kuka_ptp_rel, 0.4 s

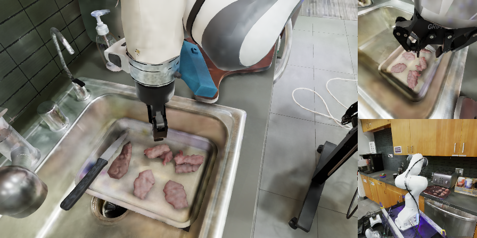R joints 38 53 15 -78 -22 136 16, 494 581 5, 11 6 -99, 72 -70 3, 57. Camera 252 797 422, 39 -49 -78, -83 -56 -7

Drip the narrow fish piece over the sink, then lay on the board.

PTP_REL {A1 0.18, A2 0.34, A3 -0.06, A4 0.46, A5 -0.25, A6 -0.22, A7 -0.06}
GRIP(56.4)
